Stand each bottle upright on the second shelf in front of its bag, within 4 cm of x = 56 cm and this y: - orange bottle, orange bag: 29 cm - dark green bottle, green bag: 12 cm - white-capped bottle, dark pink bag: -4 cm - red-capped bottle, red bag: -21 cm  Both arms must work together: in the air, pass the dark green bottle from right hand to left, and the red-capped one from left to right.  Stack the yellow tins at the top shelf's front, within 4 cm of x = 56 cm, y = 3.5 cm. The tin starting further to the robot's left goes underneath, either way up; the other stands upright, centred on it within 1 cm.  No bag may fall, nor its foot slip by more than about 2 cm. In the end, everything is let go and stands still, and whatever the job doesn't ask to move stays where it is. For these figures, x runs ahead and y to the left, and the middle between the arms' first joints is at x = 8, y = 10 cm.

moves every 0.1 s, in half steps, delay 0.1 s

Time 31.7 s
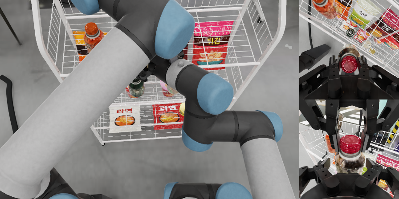C565 R496648355447547570580500560085 L497636354500600500580501560038

R497502503500500500460 L499496496
R496500501502500501460 L501498496
R496500499500500500460 L501498496
R498500499500500500460 L503498497
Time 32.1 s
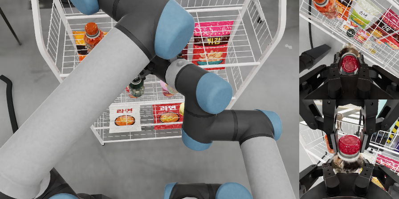C565 R496648355447547570580500560061 L497636354499600500580501560037

L503498497
L503498497
L503498497
L503498497
L503498497
L503498497
L503498497
L503498497
L503498497
L503498497
L503498497
L503498497
L503498497
L503498497
L503498497
L503498497
L503498497
L503498497501500498521
L503498497501500498521
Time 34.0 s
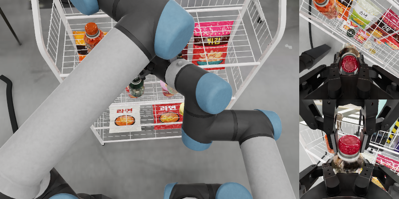C565 R496648355447547571580500560060 L497636354499600500580501560037

L503498497501500498521
L503498497501500498521
L503498497500500500518
hold
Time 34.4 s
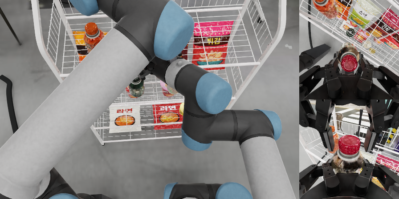C565 R496648355447547570580500560060 L497636353500600500580500560057

hold
hold
hold
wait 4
L498480501502500501527
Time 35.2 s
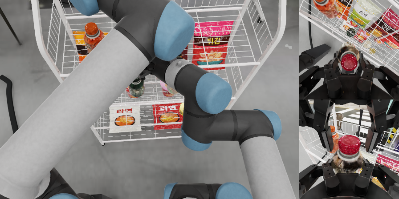C565 R496648355447547570580500560060 L497635353500600500580500560058

L496462501502500501527
R515502483500508500490 L487458503510502507527
R531506465500516500490 L477460502517504513527
R560520440500532500490 L462482504531508523513
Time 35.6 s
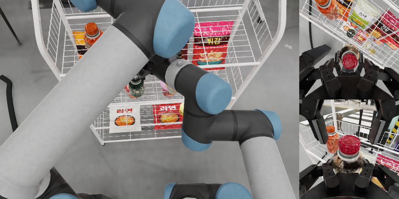C565 R496648355447547571580500559060 L496632353499600501580500560078

R587536418500546500490 L448502502541510530500
R611570423500560500490 L433528502554512536500
R625600431500572500490 L424548504562514540500
R631634455500578500490 L418564504567514544500
